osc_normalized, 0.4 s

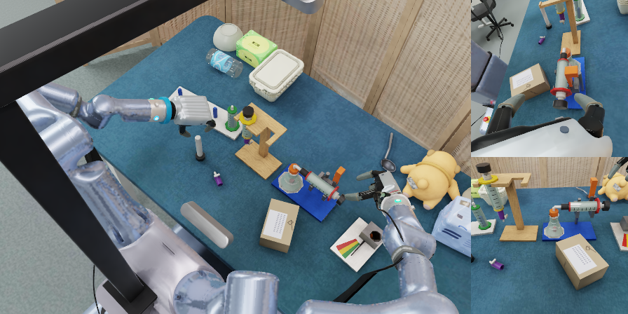R 463 -192 197, -31 72 -62, 94 12 -33, 73, tips 4 56 133, 5 146 141, -7 87 84, -25 86 81, -44 91 80. L 338 251 145, 0 -1 -100, 87 -49 0, 42, tips -1 62 137, 1 126 145, 11 83 87, 29 84 82, 48 90 80. Camera -112 -302 1196, 38 34 -86, 67 -74 0

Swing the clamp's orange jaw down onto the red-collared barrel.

[0.055, 0.074, 0.023, -0.214, -0.275, 0.277, -0.62, 0.000, 0.000, 0.000, 0.000, 0.000, 0.000, 0.000, 0.000, 0.000, 0.000, 0.000, 0.000, 0.000, 0.000, 0.000, 0.002, 0.001, 0.001, 0.009, -0.003, -0.004, -0.01, 0.000, 0.000, 0.000, 0.000, 0.000, 0.000, 0.000, 0.000, 0.000, 0.000, 0.000, 0.000, 0.000, 0.000, 0.000]
